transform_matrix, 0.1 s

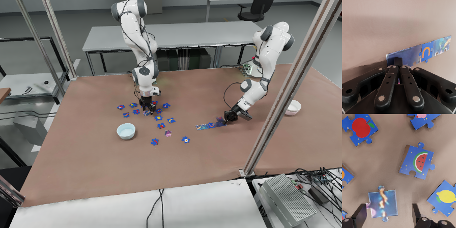R 418 -524 22, -2 -1 -100, 69 73 -2, 70. L 588 8 16, 1 -57 -82, 1 -82 57, 0. Camera 1492 -486 987, -73 9 -68, 12 99 0
right matrix: -0.725 0.688 -0.023 0.418 0.689 0.725 -0.006 -0.524 0.013 -0.020 -1.000 0.022; gripper: 0.070
left matrix: 1.000 0.013 0.011 0.588 0.017 -0.824 -0.566 0.008 0.002 0.566 -0.824 0.016; gripper: 0.000

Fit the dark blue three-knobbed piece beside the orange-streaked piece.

right matrix: -0.755 0.656 0.004 0.409 0.656 0.755 0.000 -0.530 -0.003 0.003 -1.000 0.025
left matrix: 1.000 0.014 0.009 0.588 0.016 -0.823 -0.567 0.006 -0.001 0.567 -0.823 0.011
